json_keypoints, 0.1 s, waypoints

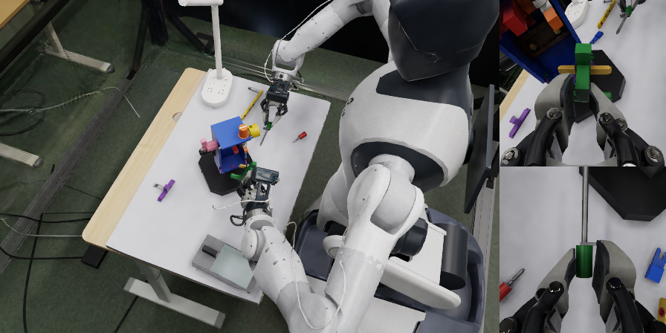R 371 -140 78, -2 81 -58, 100 5 4, 16. L 341 125 165, 47 -86 -19, -84 -37 -41, 12. Camera 110 743 1244, 19 -51 -84, -94 -35 0
{"right": {"points": [374.0, -237.5, 148.1, 353.3, -141.1, 77.3, 389.3, -139.2, 78.7]}, "left": {"points": [284.5, 228.5, 187.3, 327.7, 119.2, 158.0, 354.8, 131.2, 171.2]}}

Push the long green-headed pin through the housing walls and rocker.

{"right": {"points": [350.1, -223.1, 155.1, 347.2, -121.9, 89.9, 366.9, -124.6, 87.9]}, "left": {"points": [306.2, 250.3, 191.2, 354.2, 144.1, 160.7, 371.8, 152.8, 164.8]}}
